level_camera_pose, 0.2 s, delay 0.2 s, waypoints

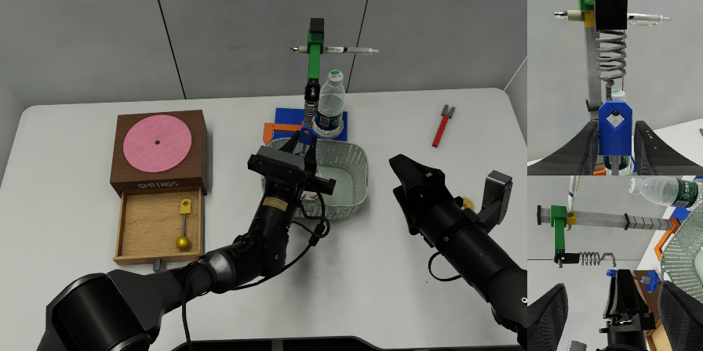R 182 573 306, -39 29 87, 25 95 -20, 58. L 51 642 419, 35 4 94, 94 0 -35, 22. Camera 880, -3 88 48, 100 3 0
R546643327461529587525595480058 L513660355535504594594500465022

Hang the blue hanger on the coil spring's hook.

R545643327460530587526595480059 L513660356535504594594500465011
